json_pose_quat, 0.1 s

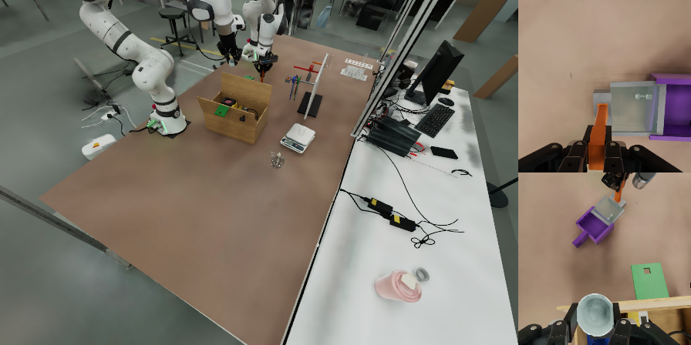R 220 -200 316, -3 30 -95, 100 6 -2, 43. L 253 123 109, -9 9 -99, -66 -75 -1, 15. Camera 847 -1159 868, -23 55 -81, 88 47 7
{"right": {"position": [0.220, -0.200, 0.316], "rotation": [0.118, -0.680, -0.717, -0.100], "gripper": 0.043}, "left": {"position": [0.253, 0.123, 0.109], "rotation": [0.028, -0.934, 0.351, 0.056], "gripper": 0.015}}

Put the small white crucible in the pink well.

{"right": {"position": [0.220, -0.253, 0.300], "rotation": [0.144, -0.582, -0.794, -0.100], "gripper": 0.002}, "left": {"rotation": [0.028, -0.934, 0.350, 0.057], "gripper": 0.000}}
